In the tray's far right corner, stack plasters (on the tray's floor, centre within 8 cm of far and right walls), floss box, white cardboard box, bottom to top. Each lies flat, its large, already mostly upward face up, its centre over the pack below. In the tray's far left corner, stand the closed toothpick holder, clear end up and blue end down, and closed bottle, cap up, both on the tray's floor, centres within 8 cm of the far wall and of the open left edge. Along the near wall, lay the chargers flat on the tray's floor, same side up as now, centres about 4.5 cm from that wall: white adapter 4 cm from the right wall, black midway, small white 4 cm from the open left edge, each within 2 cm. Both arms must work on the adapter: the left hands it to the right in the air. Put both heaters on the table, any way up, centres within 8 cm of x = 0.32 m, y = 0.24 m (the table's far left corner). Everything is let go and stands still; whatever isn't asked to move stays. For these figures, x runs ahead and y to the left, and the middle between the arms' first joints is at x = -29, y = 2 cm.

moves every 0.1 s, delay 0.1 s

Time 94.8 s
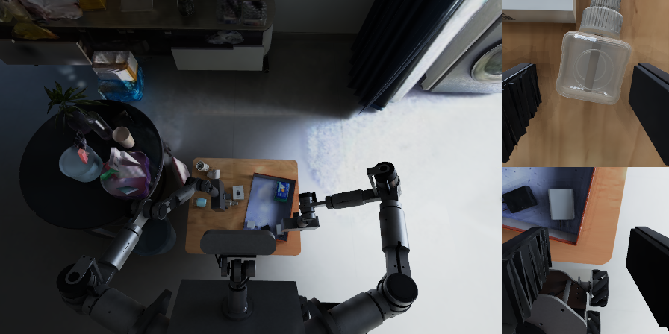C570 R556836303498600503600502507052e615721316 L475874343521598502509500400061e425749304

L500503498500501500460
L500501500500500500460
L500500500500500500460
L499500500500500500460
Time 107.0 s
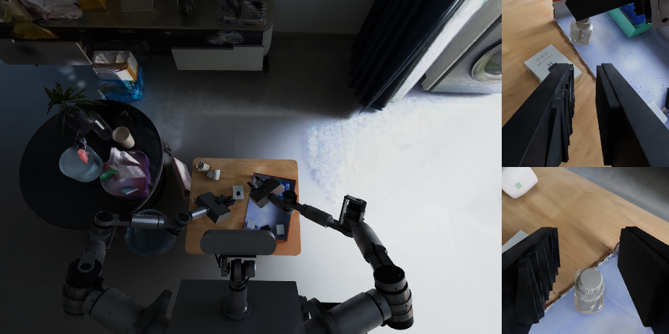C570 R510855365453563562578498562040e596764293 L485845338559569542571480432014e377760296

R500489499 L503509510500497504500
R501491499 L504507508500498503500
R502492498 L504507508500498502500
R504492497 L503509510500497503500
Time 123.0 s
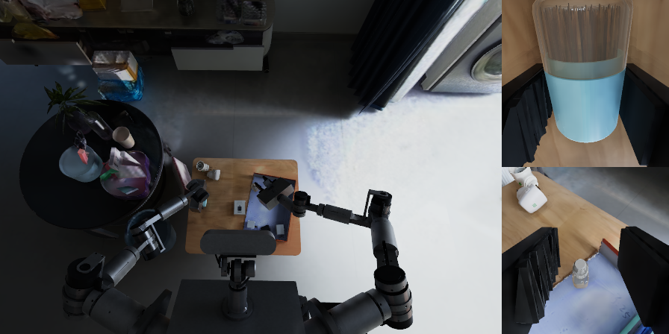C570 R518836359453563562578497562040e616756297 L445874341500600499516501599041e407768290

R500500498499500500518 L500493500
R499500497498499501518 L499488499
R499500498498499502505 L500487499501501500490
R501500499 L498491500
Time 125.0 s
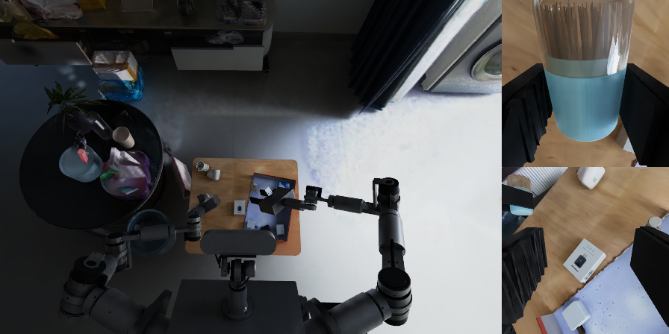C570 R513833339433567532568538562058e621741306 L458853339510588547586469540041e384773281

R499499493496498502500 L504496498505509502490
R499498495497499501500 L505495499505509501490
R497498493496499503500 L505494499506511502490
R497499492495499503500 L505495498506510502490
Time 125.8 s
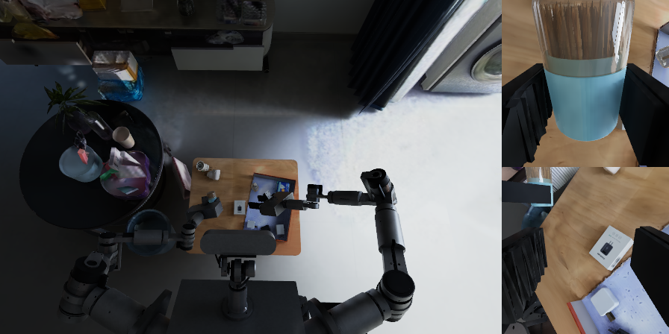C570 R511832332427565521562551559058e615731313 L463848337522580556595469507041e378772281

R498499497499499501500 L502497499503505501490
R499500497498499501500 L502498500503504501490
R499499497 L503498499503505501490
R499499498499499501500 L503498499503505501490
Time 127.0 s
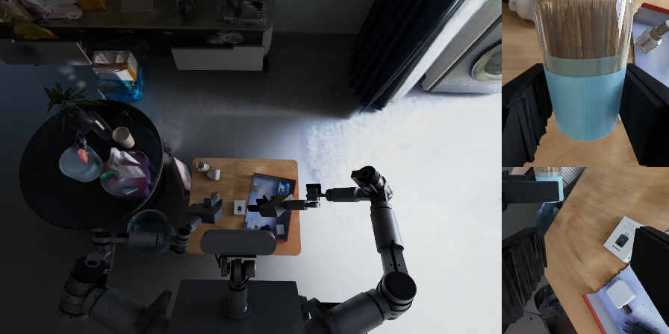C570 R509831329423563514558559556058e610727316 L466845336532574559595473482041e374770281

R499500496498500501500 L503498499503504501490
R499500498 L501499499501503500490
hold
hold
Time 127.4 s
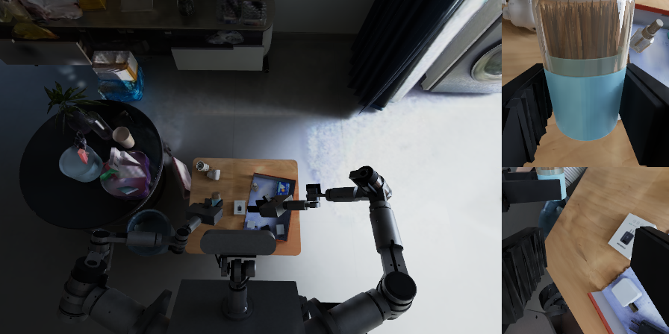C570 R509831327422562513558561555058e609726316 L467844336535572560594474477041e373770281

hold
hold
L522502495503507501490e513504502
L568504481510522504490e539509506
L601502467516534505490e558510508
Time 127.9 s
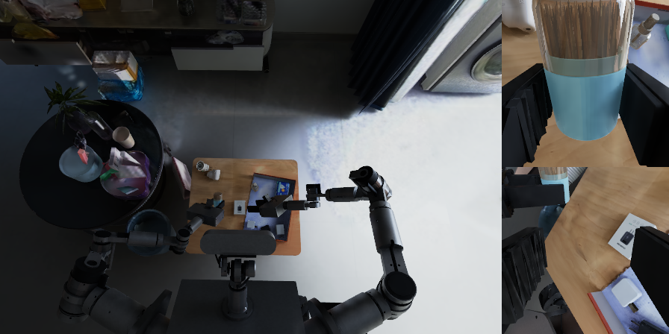C570 R509831327422562513558561555058e609726316 L474845334539571559592478467041e376770282

L584498471514528503490e548505506
L536497487506512501490e522501502
L507499498
hold
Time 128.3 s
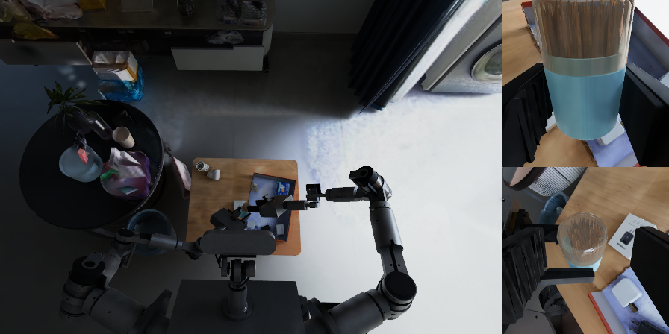C570 R509831327422562513558561555058e609726316 L500845323555564554577487438041e392773283

hold
hold
R497502497501499500500
R494503495501498500500
R493506496
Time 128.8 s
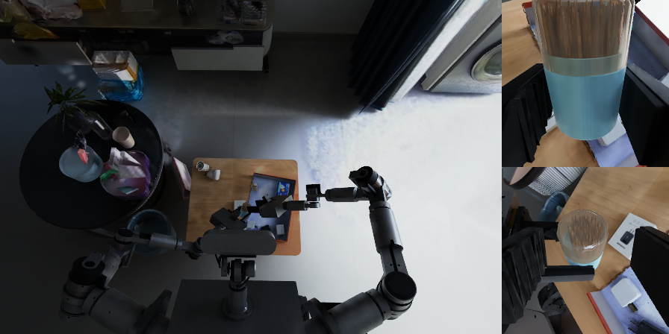C570 R509832327422562512557560556058e609727316 L500845324554564554577487438041e392773283

R491507500
R491507500
R491507500
R491507501
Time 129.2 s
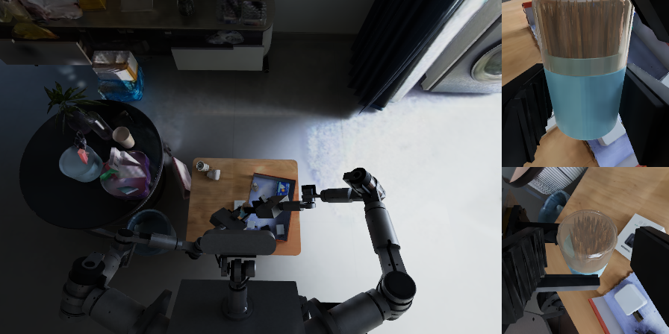C570 R505834327422562512557560557058e604729316 L500845324555564554577487438041e392773283

R491507501
R491507501
R491507500
R495504499500500500460
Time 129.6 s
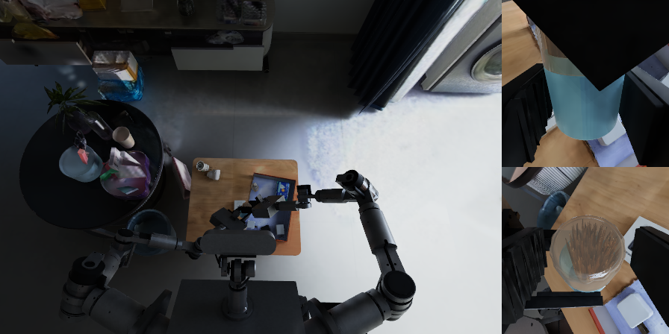C570 R501837328422562512557560556058e600731315 L500845324554564554577487438041e392773283

R499501500500500500460
R500500500500500500460
R500500500500500500460
R500500500500500500460
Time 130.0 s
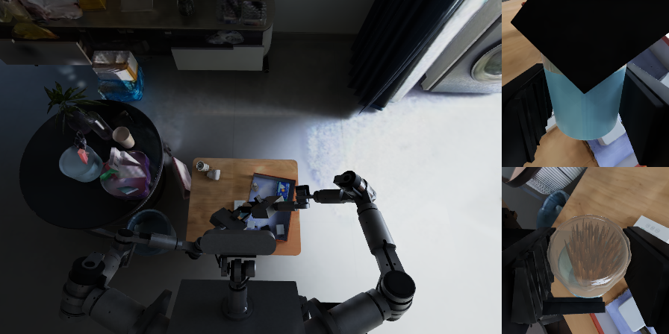C570 R500838328422562512557560557042e599732315 L500845324555564554577487438041e392773283

L500500500500500500514
R500499500 L500499500500500500512
R500491502 L495494495500500500507
R501484505 L491489490
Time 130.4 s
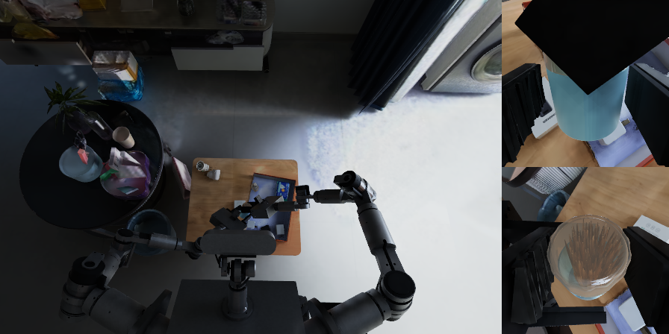C570 R500838327422562512556560557042e600731315 L500844324554564555577487438055e391772283

R506474515504503497490 L484478484
R510466521507506494490 L478470479
R512463526508509493490 L478465481
R513465528508509493490 L480462483
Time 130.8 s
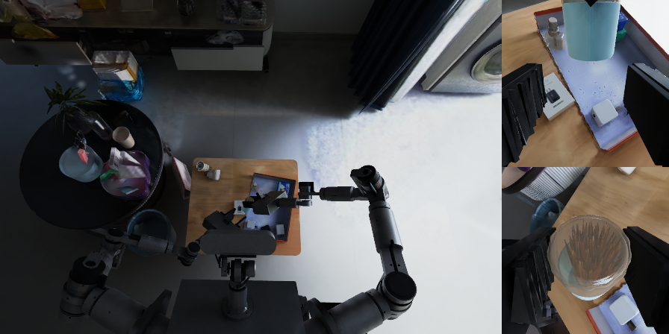C570 R503827333428566520564552557042e609727315 L493833317554563555577488438053e382771283

R516467529508509493490e525504492 L480461484
R514467528508508493490 L481461485
R511471525507507494490 L484466487
R510475521507506495490 L486470489
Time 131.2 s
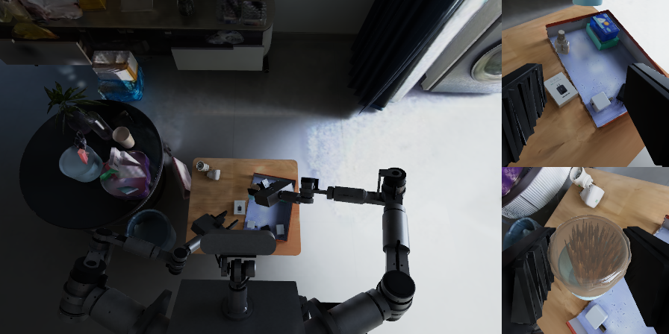C570 R510814344440571536576537553042e620729312 L485817311554563555577488438053e374769283

R504485511504503497490 L492484493
R500495503 L498496498e497503494
Le499503494
hold
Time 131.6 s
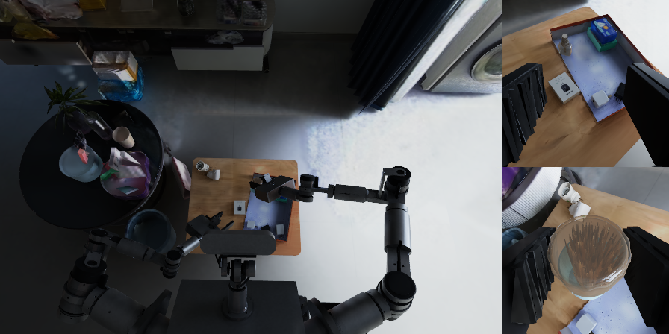C570 R512809349444571542580532551042e620727313 L481811309554564555577488438053e371768282

hold
hold
R502506500500501500490e499502500
R505522501498503498490e492505501
R510541501497505494490e483508502
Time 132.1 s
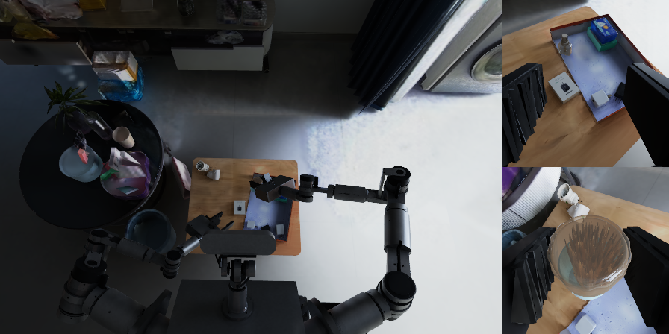C570 R513810350445572543581532550042e619728313 L481811309554564555577487438053e371768282

R515557500497507492490e475512502
R519566500498508490490e469515501
R524569503500508489490e464517499
R525565507503508489490e460517497
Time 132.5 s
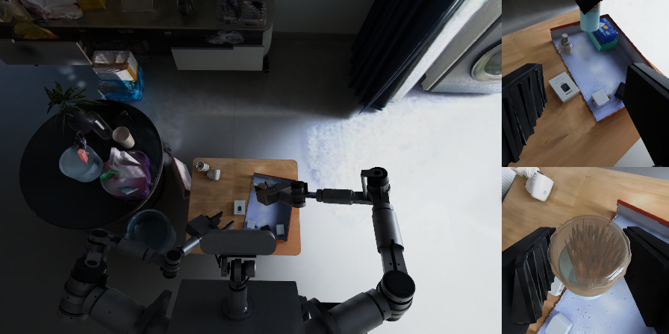C570 R520835351460579546589523539042e608733313 L481811309554564555577488438053e371768282

R523557513506506490490e458517494
R516544519509504492490e458516492
R509529525511503495490e459515490
R498515527512501497490e462513488
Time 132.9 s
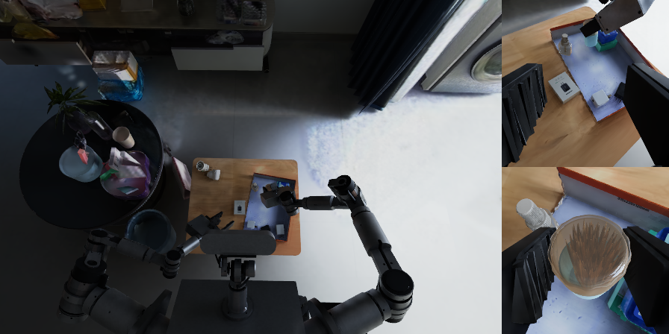C570 R530857358475578557595507531042e591740311 L481811309554564555577488438053e371768282

R491505527512499499490e466511488
R485498523511498501490e471508489
R485494518509498501490e479506491
R488495510505499501490e488503494
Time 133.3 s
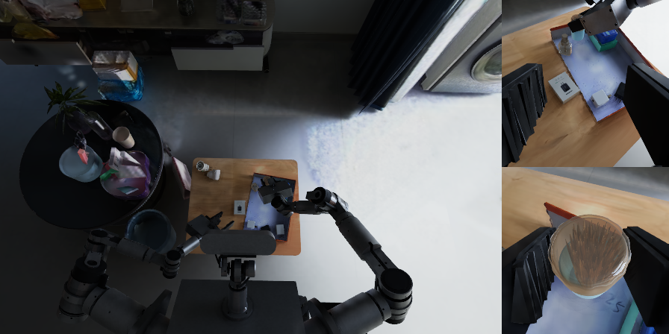C570 R527858369476568569595501532042e578744307 L481811309554564555577488438053e371768282

R495499503e495501498
R499500500
hold
hold
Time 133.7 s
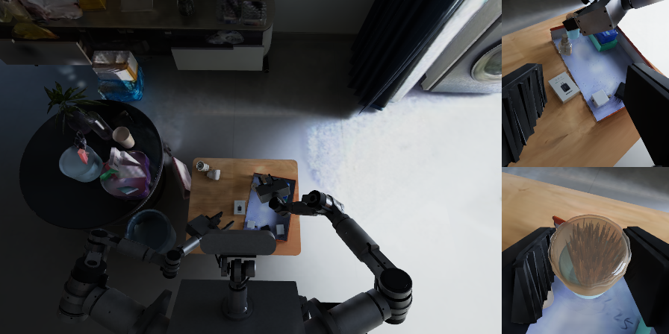C570 R525858370475566571595501533042e576745305 L481811309554564555577488438053e371768282

hold
R500501501
R500503500
R500504500
R499504500500499499490
R499504500
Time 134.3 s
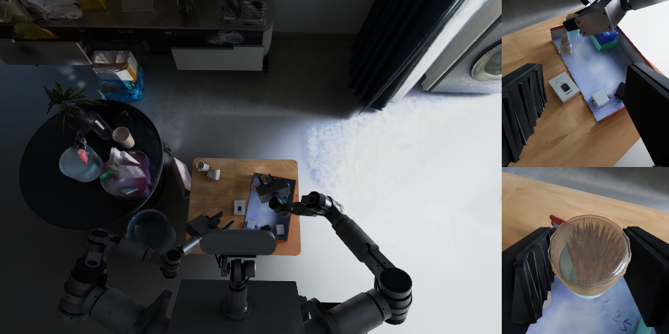C570 R525859371475566571595501533042e575746305 L481811309554564555577488438053e371768282

R499504500
R500503500
hold
hold
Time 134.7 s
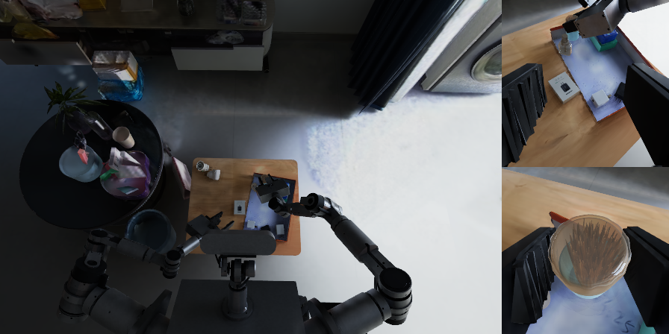C570 R525860371475566571594500533042e574747304 L481811309554564555577488438053e371768282

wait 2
R499501500
R498502500
R499505500
R500507500
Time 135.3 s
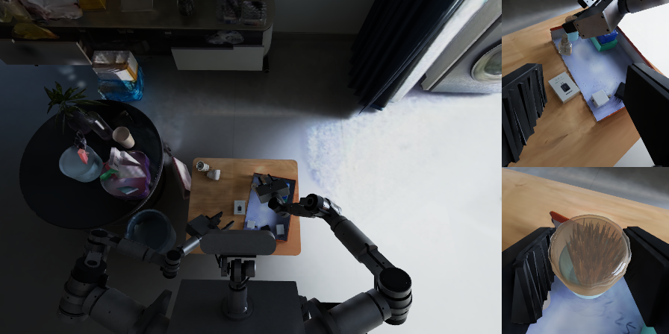C570 R524861371475566571594500533042e574748303 L481811309554564555577488438053e371768282

R500508499
R500509499
R500508499
R500507499
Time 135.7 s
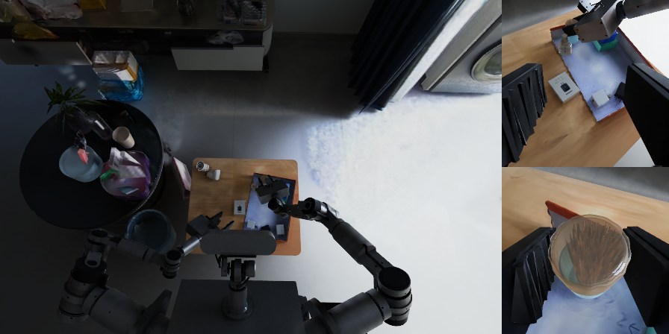C570 R524864371475566571594499534042e572750300 L481811309554564555577488438053e371768282

R500504500499500500514
R500501500499500500513
R499500500500500500508
hold
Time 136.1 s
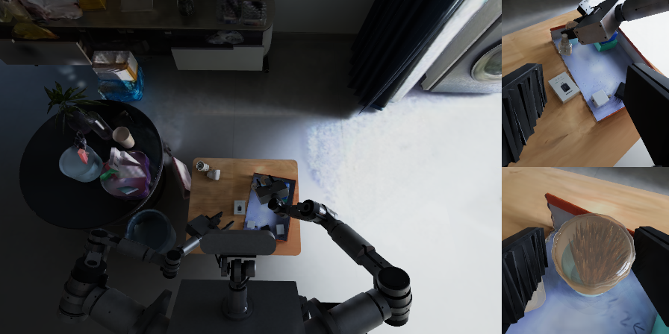C570 R524865371475566571594500534057e572752299 L481811309554564555577488438053e371768282

hold
hold
hold
R500490500
R501480500
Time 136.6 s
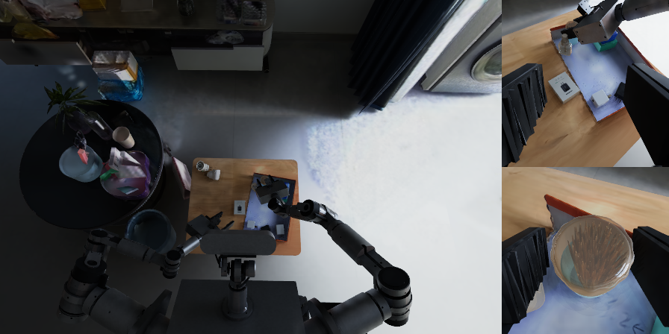C570 R524865370475566570594500534055e572750300 L481811309554564555577488438053e371768282

R497468497495501498500
R493462492491502497500
R488466490490503497518
R486476486489503496518
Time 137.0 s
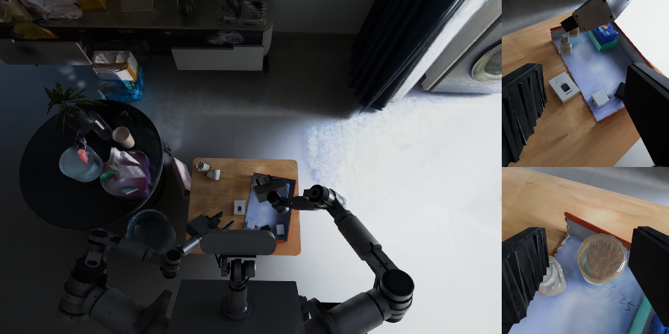C570 R522853367478574564595500532062e575737309 L481811309554564555577488438053e371768282

R491487493494503498505
R496495500
hold
hold
